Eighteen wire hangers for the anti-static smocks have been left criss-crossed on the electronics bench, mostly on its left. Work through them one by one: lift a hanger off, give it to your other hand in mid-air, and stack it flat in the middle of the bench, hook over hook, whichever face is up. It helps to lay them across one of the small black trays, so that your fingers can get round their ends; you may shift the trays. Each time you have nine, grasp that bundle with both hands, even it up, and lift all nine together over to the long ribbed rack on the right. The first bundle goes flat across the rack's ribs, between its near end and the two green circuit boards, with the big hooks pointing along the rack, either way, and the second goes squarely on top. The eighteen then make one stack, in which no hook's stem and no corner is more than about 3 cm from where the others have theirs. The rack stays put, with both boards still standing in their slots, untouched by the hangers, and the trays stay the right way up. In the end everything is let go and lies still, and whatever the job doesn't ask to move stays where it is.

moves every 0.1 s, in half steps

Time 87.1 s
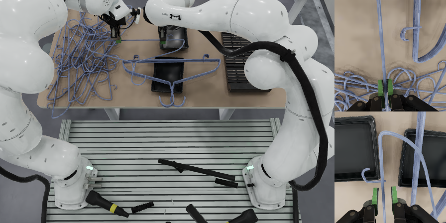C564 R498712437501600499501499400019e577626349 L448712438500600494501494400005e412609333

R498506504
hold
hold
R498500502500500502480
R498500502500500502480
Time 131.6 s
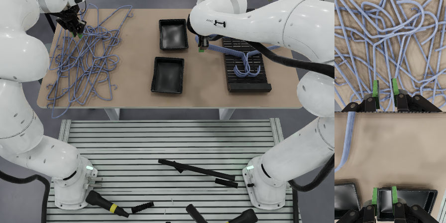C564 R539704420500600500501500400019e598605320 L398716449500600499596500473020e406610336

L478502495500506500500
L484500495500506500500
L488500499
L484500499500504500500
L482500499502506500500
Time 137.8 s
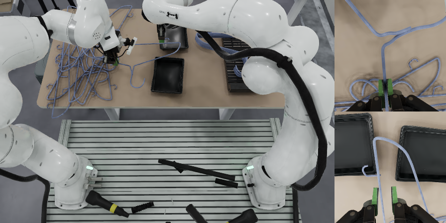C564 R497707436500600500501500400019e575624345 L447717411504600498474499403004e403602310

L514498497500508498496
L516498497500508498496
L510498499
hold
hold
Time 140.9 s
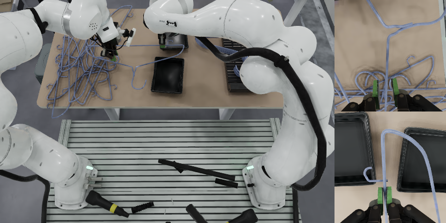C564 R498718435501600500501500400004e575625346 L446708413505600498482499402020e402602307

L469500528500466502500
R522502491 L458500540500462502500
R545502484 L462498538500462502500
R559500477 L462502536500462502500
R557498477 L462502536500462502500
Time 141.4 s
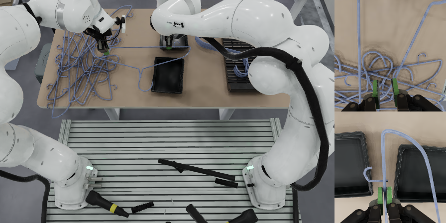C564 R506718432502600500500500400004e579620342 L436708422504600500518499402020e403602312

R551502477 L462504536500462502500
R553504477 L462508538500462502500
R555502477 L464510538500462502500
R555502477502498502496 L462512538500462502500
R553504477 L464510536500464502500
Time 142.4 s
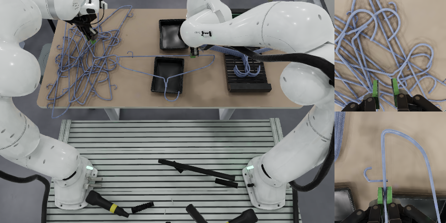C564 R534721422501600500501500400004e592609329 L416713441501600501578500437020e406606327

R529512487 L464510536500462500500
R508504496 L464510536500462502500
R494498498 L468510534498464500500
L473508527498470500500
L477506523498476500500
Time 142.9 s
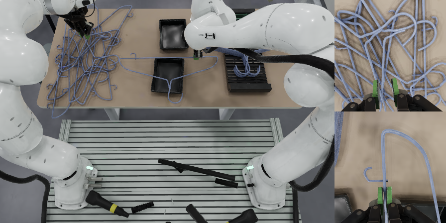C564 R536722422501600501501501400004e593608327 L407716449500600500594500465020e407609334

L489502513500488500500
L492502508500492500500
L490502508500490500500
L489504513500490500500
L491506512500490500500
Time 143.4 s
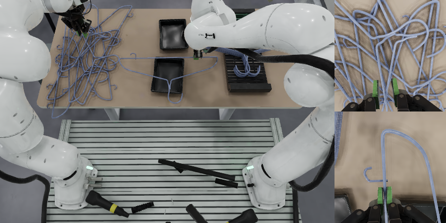C564 R536722421501600501501501400004e593608327 L404716451500600500597500474020e407610337

L493504510500490500500
L491502510500490500500
L491502510498492498500
L494502506
hold
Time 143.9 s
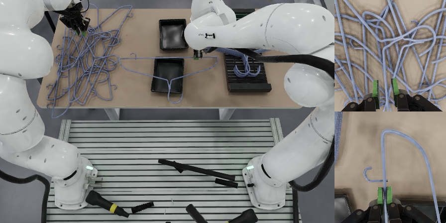C564 R536722421501600501501501400004e593608327 L402717454500600500598500481020e407612340

hold
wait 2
R512510495 L502522498
R522522491502500500496 L500544498
R520526493 L500558502
R512522495 L500554504
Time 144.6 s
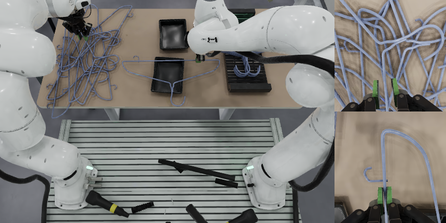C564 R539726420500600501501501400004e594608326 L402725453500600499598500480020e408613342

R504514500 L500538502
R502514502 L498530502
R500508504 L498522502
R502504504 L500518504
R502500502500500498516 L500508502
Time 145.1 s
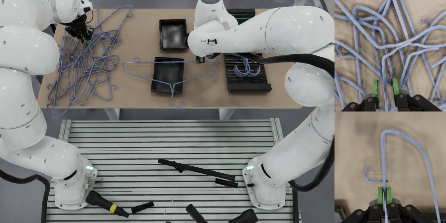C564 R539728420500600501501501400004e594608327 L402732453500600499598500480020e409614345

R502500502500500498516 L500502502
R500500502500500498515 L500500502502498500480
R500500502500500500507 L500502502502500500480
R500482500 L500502500500500500483
R500460500 L498502498500500500492
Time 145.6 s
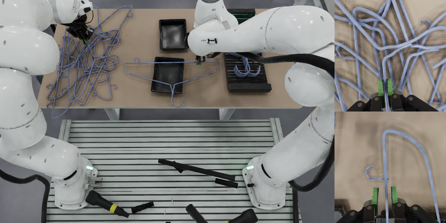C564 R539726420501600502501502400019e594608327 L402732453500600500598500481004e409614345

R484442503
R468444508
R453464514 L500480500
R449480517 L500458498500502500496
R447488519 L509442484500516500496
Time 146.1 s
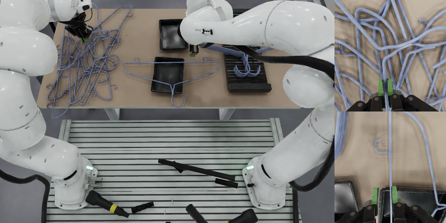C564 R530716423500600501501501400019e592609328 L402727453501600500598499478004e408613342

R447486519 L518444469500530500496
R449484519 L530468458502532500496
R449486519 L534484454502532500496
R449486519 L538496454502534500496
R449486519 L538496456502536500496
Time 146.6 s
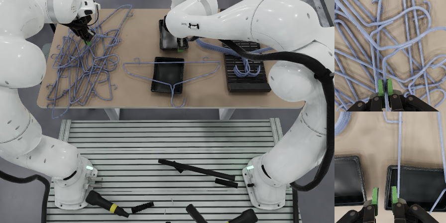C564 R516712428500600501501501400019e586613334 L411721442501600500586499449004e406607331

R449484519 L538494458502536500496
R449486521498500500500 L538492456502536500496
R447486521 L538494458502536498496
R447486519 L538494458502538498496
R447484517 L538494460502538498496
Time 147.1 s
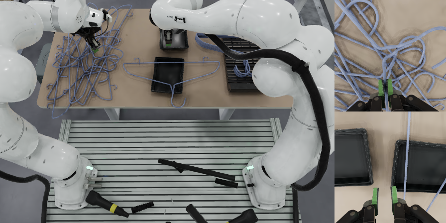C564 R503709433500600501502501400019e579619341 L421720431502600500564499423004e405604322

R449484519 L542494460502538500496
R471490513 L540494462502538500496
R490498504 L540494464502538498496
L538494466502538498496
L540494466502538498496
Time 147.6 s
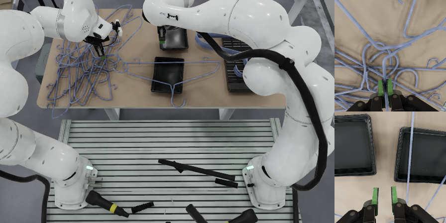C564 R497707435500600500501500400019e575623344 L432719421503600500532499405004e404603314

L543494470500538498496
L543492472500538498496
L545492474500538498496
L545492472500538496496
L543494476500536496496
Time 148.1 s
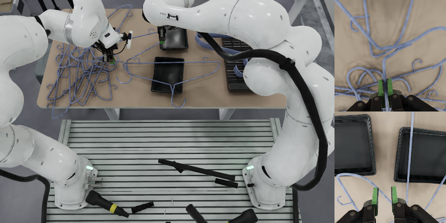C564 R497707434500600501501501400019e576623344 L443718413504600499497499400004e404602310

L535494482500530498496
L529496487500524500496
L523496489500518498496
L518494491500512498496
L516494493500510498496
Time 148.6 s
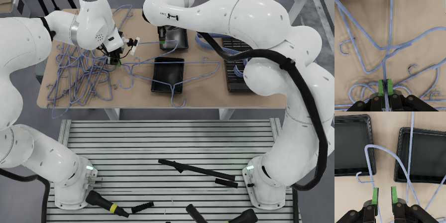C564 R497707434500600501501501400019e576623344 L450717410505600498479499402004e404602309

L516496493500510500496
L516496495500510500496
L514496495500508500496
L514496495500508498496
L508496498
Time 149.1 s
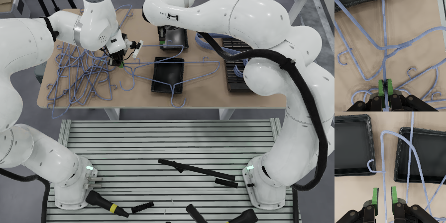C564 R497707434500600501501501400019e576623344 L453717408505600498471499404004e404602309

L504496500
L500496502
hold
hold
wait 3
R500520500
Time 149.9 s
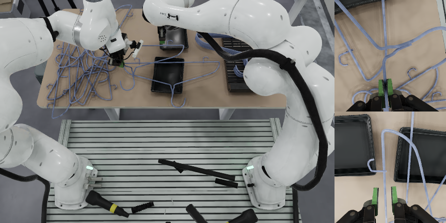C564 R498708434500600501501501400019e576623344 L453717408505600498471499404004e404602309

R498540500498502500500
R496546502
R494538504
R498522502
R500520500
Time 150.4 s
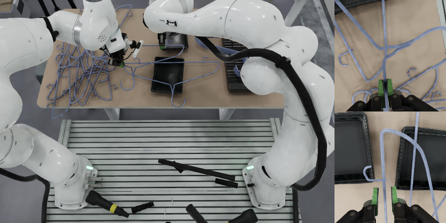C564 R497716434500600500501500400019e575625345 L453717408505600498471499404004e404602309

R498512502
R498504502
hold
hold
R500500500500500500480
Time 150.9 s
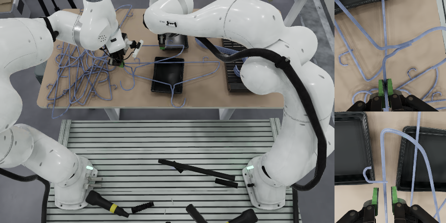C564 R497717435500600500501500400018e575625345 L453717408505600498471499404004e404602309

R500502500500500500480
R500502500500500500482
R498502500500500500492
R498500500 L500500500500500500516
L500500500500500500516
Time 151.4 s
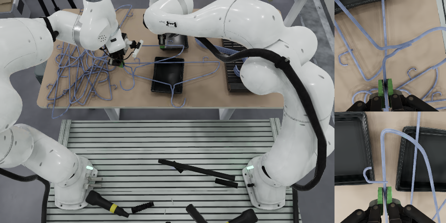C564 R497717434500600500501500400004e574625345 L453717408505600498471499404009e404602309

L492470504500492502515
L484442507500484502506
L482444505500486502500
L470478510500480502500
L457502520500470502500
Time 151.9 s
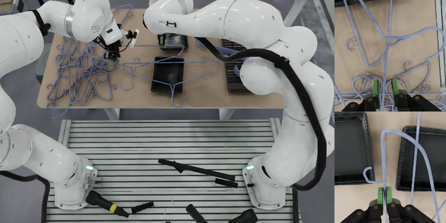C564 R497717435500600500501500400004e575624345 L449708410505600498486499401020e402602305

R522500493 L445502527500464502500
R545502484 L447498525500464502500
R561500477 L451504522500466504500
R557498477 L449506525500466504500
R553502477 L449510525500466504500
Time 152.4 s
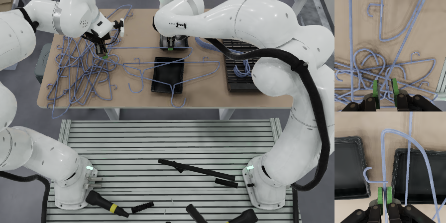C564 R508717431500600500500500400004e580618340 L435708416504600500519499402020e401602306

R555504479 L449512525500466502500
R557502479500500498496 L449514525500466502500
R555500477 L449514527500464502500
R553502477 L451514526500464504500
R555504479 L451514524500466504500
